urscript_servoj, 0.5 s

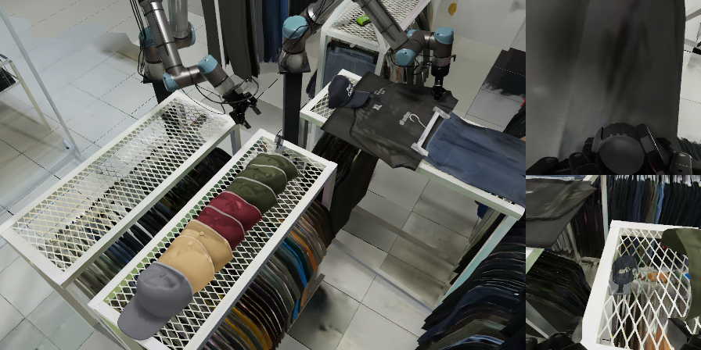R joints 110 -64 111 -171 -65 -211, 547 115 117, 33 57 -75, 86 -51 -1, 88. L joints 139 -53 90 -138 -87 -17, 353 989 28, 8 18 -98, -92 39 0, 66. Camera 1815 83 1309, -63 3 -77, 8 100 -3
servoj([1.9242, -1.1145, 1.9296, -2.9804, -1.1386, -3.6786]) # right
rq_move(0) # right
servoj([2.4315, -0.9306, 1.5790, -2.4138, -1.5178, -0.2981]) # left
rq_move(63) # left

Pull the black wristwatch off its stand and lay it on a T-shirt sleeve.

servoj([1.9248, -1.1134, 1.9292, -2.9804, -1.1388, -3.6785]) # right
rq_move(1) # right
servoj([2.4283, -0.9737, 1.5719, -2.3621, -1.5150, -0.3015]) # left
rq_move(0) # left
